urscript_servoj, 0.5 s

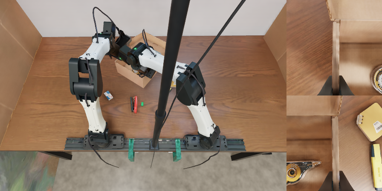R joints 51 127 116 -78 32 85, 347 19 159, 42 -33 -84, -59 -81 2, 6. L joints -7 110 88 -42 16 27, 457 170 154, 41 -31 -86, -58 -81 1, 6. Camera -182 41 890, 46 2 -89, 1 -100 -2
servoj([0.8834, 2.2127, 2.0210, -1.3618, 0.5603, 1.4816]) # right
rq_move(239) # right
servoj([-0.1167, 1.9274, 1.5348, -0.7257, 0.2857, 0.4679]) # left
rq_move(239) # left

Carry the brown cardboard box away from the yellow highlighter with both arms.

servoj([0.8283, 2.1846, 1.9753, -1.2542, 0.5460, 1.3087]) # right
rq_move(255) # right
servoj([-0.1299, 1.9336, 1.5453, -0.6985, 0.2339, 0.3705]) # left
rq_move(255) # left
